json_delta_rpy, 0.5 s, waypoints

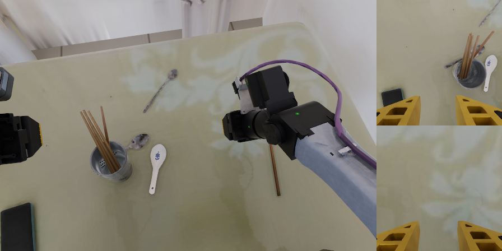R 343 -121 118, 42 21 -89, 14 -98 -16, 30. L 277 274 303, 45 -1 -89, 1 -100 2, 28. Camera 97 19 698, 40 -4 -92, -9 -100 0

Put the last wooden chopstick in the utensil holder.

{"right": {"position": {"x": -1.6, "y": -101.6, "z": -79.2}, "rotation": {"roll": -11.1, "pitch": 23.1, "yaw": -10.5}, "grip": 0.33}, "left": {"position": {"x": -0.2, "y": 0.2, "z": -0.1}, "rotation": {"roll": 0.1, "pitch": 0.1, "yaw": 0.0}}}
